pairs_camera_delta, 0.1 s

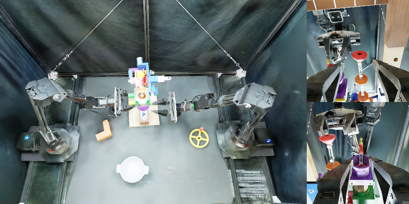R 1 27 949, -100 5 -2, 5 91 -42, 26. L -89 -12 999, 100 -7 4, -8 -93 37, 48. Camera 1043, 2 -43 -90

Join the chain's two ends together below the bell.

R: position x=-16 y=+1 z=-4 rotation rx=+0.0 ry=-0.6 rz=-0.3 grip=-1 | L: position x=+14 y=-5 z=+0 rotation rx=+0.0 ry=+0.1 rz=-0.3 grip=+1
